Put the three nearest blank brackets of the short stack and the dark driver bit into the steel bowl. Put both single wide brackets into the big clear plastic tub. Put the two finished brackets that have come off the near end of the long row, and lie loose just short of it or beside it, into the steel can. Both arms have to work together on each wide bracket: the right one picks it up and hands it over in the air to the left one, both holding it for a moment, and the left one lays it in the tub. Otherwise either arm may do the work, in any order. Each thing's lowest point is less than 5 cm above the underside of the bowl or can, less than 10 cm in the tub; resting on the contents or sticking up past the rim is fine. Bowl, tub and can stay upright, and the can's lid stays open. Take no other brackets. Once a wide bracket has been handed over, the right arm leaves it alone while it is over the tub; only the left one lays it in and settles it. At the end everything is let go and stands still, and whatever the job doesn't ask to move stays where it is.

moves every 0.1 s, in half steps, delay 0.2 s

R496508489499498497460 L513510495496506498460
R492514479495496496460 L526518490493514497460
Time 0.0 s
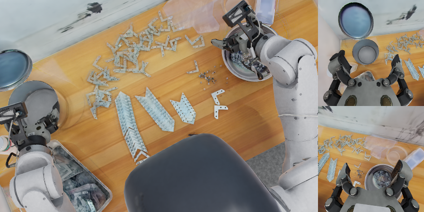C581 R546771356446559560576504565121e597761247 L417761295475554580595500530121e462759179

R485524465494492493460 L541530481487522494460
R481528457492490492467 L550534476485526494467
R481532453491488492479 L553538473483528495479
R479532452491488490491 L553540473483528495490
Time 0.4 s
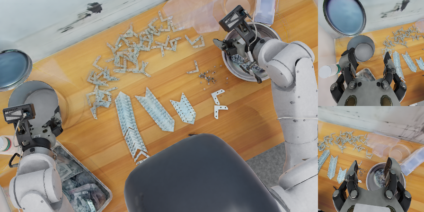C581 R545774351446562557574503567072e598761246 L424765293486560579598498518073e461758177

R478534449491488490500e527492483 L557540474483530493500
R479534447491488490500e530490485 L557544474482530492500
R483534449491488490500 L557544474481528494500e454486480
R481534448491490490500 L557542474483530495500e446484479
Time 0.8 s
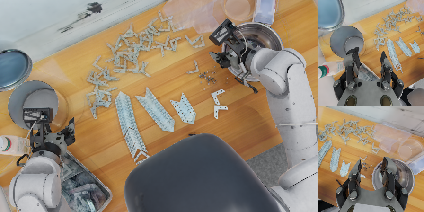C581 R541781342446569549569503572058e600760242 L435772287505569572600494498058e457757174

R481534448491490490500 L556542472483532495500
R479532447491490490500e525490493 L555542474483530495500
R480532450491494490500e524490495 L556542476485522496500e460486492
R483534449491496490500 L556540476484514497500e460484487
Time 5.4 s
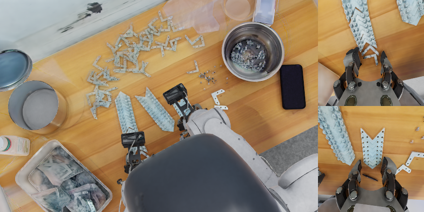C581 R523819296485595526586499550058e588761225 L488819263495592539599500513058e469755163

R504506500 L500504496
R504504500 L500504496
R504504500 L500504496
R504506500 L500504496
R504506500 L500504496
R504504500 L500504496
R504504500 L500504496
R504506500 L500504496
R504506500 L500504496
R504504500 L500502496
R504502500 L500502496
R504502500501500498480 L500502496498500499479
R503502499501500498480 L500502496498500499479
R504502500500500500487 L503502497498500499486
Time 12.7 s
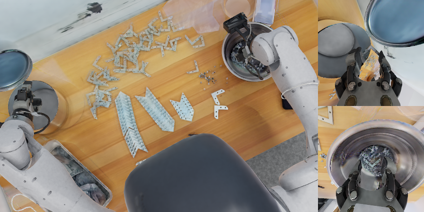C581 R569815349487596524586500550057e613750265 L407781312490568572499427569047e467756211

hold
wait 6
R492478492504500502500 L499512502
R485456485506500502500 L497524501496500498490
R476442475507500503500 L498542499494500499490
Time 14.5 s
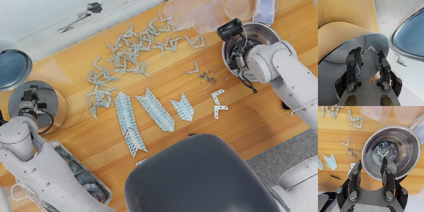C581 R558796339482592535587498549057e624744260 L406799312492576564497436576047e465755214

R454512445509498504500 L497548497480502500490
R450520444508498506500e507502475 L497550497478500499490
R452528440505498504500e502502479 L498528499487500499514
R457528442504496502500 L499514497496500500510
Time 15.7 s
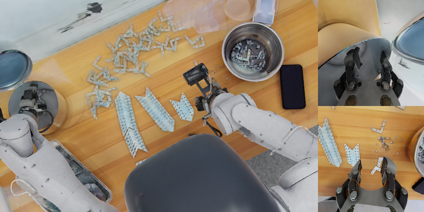C581 R534807311480590539587497550057e618750253 L405799312492576564498435576056e465754215

R466506468 L504456500508500501500
R479504482 L504476500
R483504484496500500500 L504482500
R485502485 L504480500503500499500e493504491
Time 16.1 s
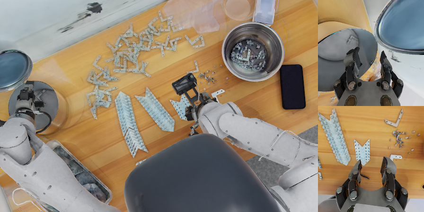C581 R527810304481591536587498550057e613754252 L406789312490571570498430571056e468755213

R481500483498500499500 L502476501e493504491
R485502485 L501484498501502503500
R486502487497498501500 L503486499
R490502489 L501488498502500501500
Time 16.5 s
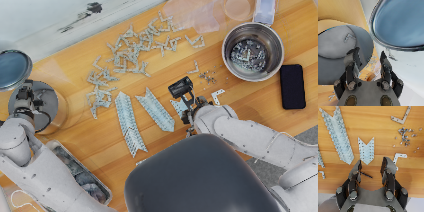C581 R524810301482592535587498550057e611755252 L406785313491570571498428570056e467755213

R490500489496500498500 L501486498
R490500489 L503488499502500501500
R490500493 L503490499
R493500495 L503496499
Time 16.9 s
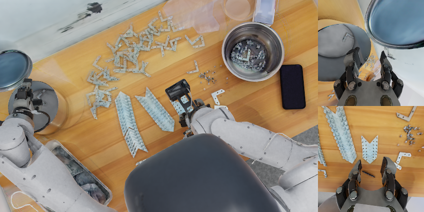C581 R523811299482593533587499550057e609756252 L407782313491569572498427569056e467755212

R497500497
hold
hold
hold
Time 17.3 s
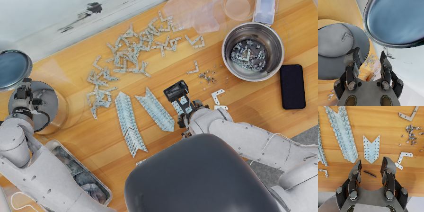C581 R522811299482593533587499550057e608756253 L407781313491568572498427568056e467755212

hold
R497516501496498498500
R495532502493498497500
R497536503491500496500
R497534503493500495500
R499526502495500496500
R497518501
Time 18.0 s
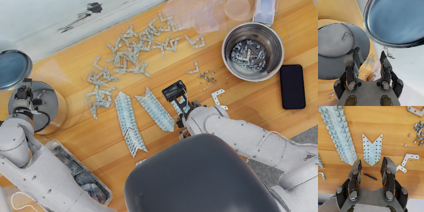C581 R522817299485595528586499551057e606757253 L407781313491568572498427569056e467755212

R497508501497498501481
R498504499497498501481
R504502502500500500487
R504502502501500498492
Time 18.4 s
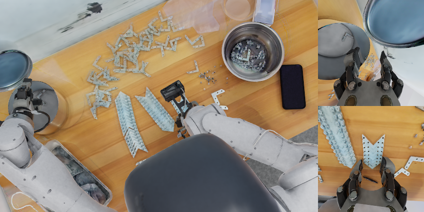C581 R521819299485595526586500551049e604758253 L407781313491568572498427569056e467755212

R504502502501500498492
R504502502501500498492
R504492502
R502482501504500502490
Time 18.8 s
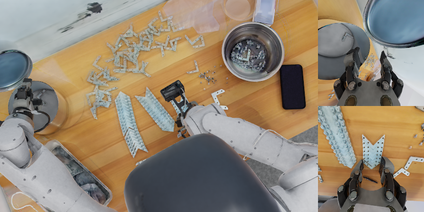C581 R521819299485595526586499551046e605758253 L407781313491568572498427569056e467755212

R499462502508500506490
R497448501512500507490
R500464500507500505490
R499486497
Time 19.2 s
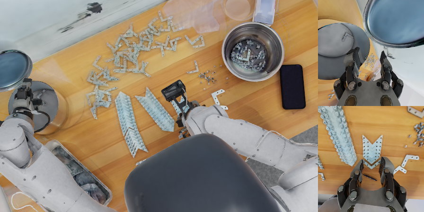C581 R521815299484594530586499551046e606757253 L407781313491568572498427569056e467755212

hold
hold
hold
hold
hold
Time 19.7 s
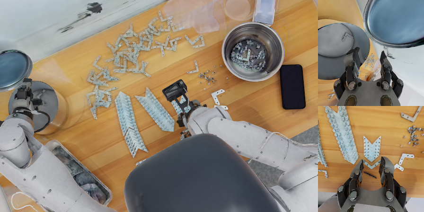C581 R521812299482593531586499551046e608756253 L407781313491568572498427569056e467755212

hold
R510494511499500502490
R520488519498500504490
R533482536498500506490
R541478542494500508490
R546472550496502509490
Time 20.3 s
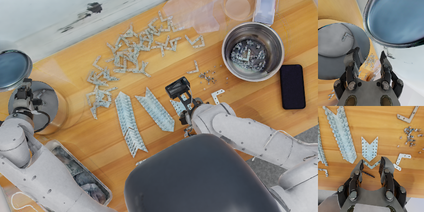C581 R523810301480594529586502551046e610755254 L407781313491568572498427569056e467755212

R547468548497502507490e547466522
R544464545497500507490e546462529
R546460550497500507490
R544458549497500507490
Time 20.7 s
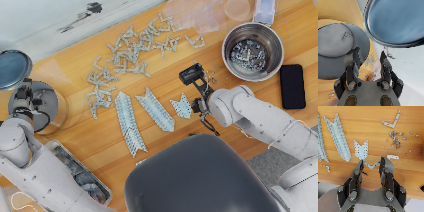C581 R531805308474593524586511551046e617750256 L407781313491568572498427569056e467755212

R544460545497500507490
R544462545498502506490e536458527
R546466546e538452534
R552470551501500494490
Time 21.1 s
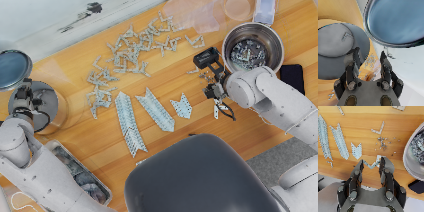C581 R539796317467592521584518551046e624744259 L407781313491568572498427569056e467755212

R549470554501500492490
R547476553504500491490
R545480552506500492490e524450534
R541500546503500493490e523452534
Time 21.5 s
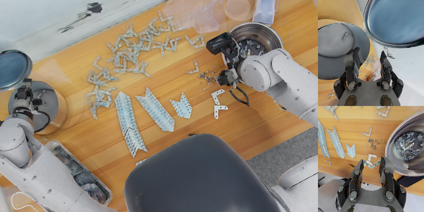C581 R548791325470593520585516551046e629737265 L407781313491568572498427569056e467755212

R544518545503500488490
R537538535502500490490
R533548534503500493490
R530556530501502492490e495498511
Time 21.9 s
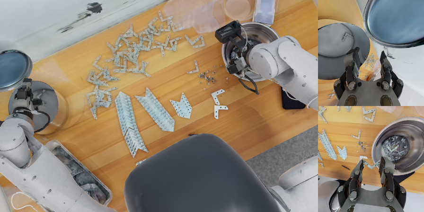C581 R556792334476594522585510551046e632731269 L407781313491568572498427569056e467755212

R529556530501502492490e492502514
R518532519501500494490
R514528517502500496490
R513534516502500496490
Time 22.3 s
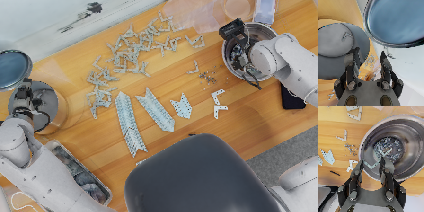C581 R562802339481595523586505551046e631731271 L407781313491568572498427569056e467755212

R517538516501500494490
R507522509
R502518510
R504518511501500498490
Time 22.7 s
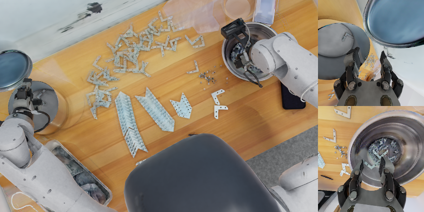C581 R565808342484596524586502551046e629733272 L407781313491568572498427569056e467755212

R506520507
R504516506
R504514506501500498490
R503512508
